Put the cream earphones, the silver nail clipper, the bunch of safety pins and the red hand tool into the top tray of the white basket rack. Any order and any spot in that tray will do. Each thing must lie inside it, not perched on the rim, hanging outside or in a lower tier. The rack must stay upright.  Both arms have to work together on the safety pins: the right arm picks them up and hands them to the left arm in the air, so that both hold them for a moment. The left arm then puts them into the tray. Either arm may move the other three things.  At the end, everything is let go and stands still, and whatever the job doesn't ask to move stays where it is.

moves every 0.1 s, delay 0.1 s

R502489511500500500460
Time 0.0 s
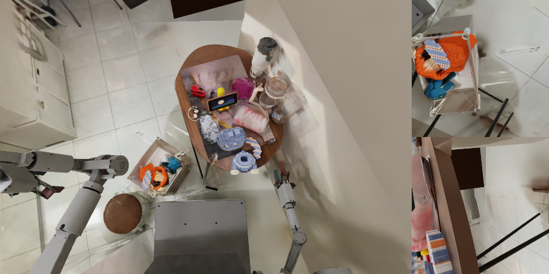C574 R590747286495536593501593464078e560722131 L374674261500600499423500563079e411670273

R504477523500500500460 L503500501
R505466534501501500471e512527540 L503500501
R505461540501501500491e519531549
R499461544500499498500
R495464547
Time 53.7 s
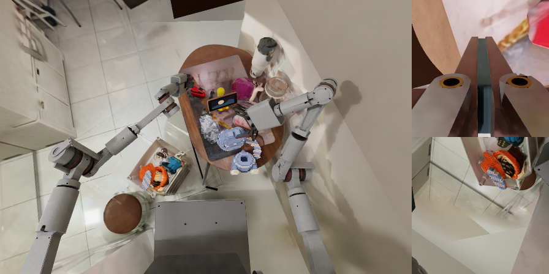C574 R523678310436577497556544430078e575692270 L484720390528571565490570429000e403666274

L514539511500504499500e525500499
L510541515501503500500e530499498
L504531517503502500500e530499497
L501516512e519499498
L499506504e509500499
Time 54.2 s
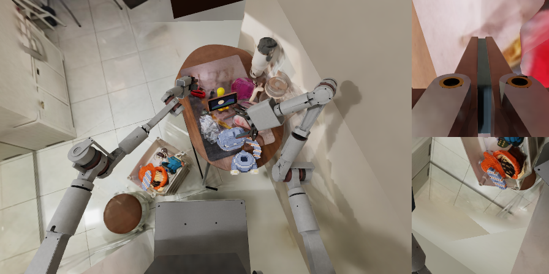C574 R523678310436577497556544430078e575692270 L488737398532568566487572432000e413666273

hold
hold
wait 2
L498500495499500501500e491501501
L491500482497500502500e473502503
L485499472495500503500e459501503
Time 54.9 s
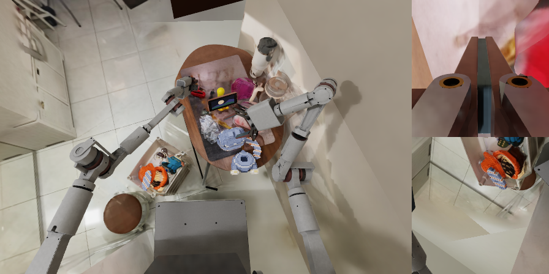C574 R523678310436577497556544430078e575692270 L488737396532570565486571431000e413666273

L484500477496500503500e467500502
L492500491e484500500
L497500499
hold
hold
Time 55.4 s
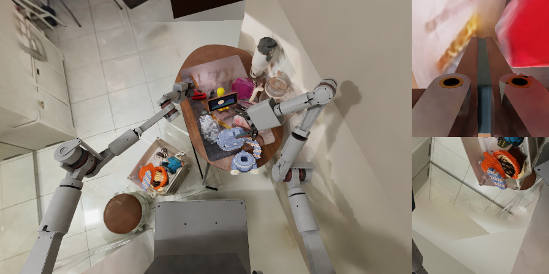C574 R523678310436577497556544430078e575692270 L484737388530573561484567427000e402667274

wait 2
L499501499499499498500e498501500
L496501497495496494500e497501500
L493502494489492490500e496500500
L494499491484490485500e495499500
L498495489482489480500e492499500
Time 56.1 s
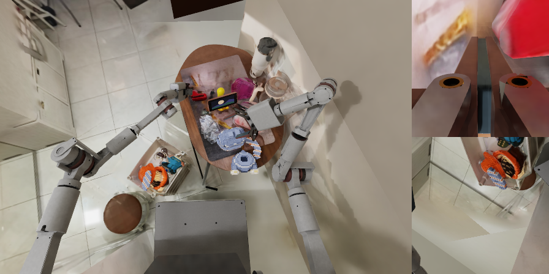C574 R523678310436577497556544430078e575692270 L482738386533577555497559419000e401667274

L502489487480489477500e490499500
L506481485480490476500e490499500
L510472487481491476500e490499500
L511468489483494477500e492498500
L511466491487496479500e491499500
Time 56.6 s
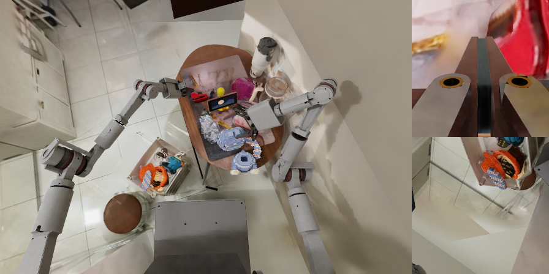C574 R523678310436577497556544430078e575692270 L485729378559574533530518406000e396666274

L507471494491497484500e492499500
L504481498495498490500e495499500
L501492500498499496500e499500500
hold
hold
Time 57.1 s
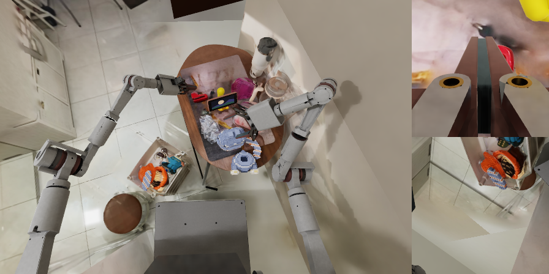C574 R523678310436577497556544430078e575692270 L489719375572564527535500406000e394666274

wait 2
L500500500500500500540
L500500500500500500540
L500500500500500500540
L500500500500500500540e503505499
L500500500500500500535e503505499
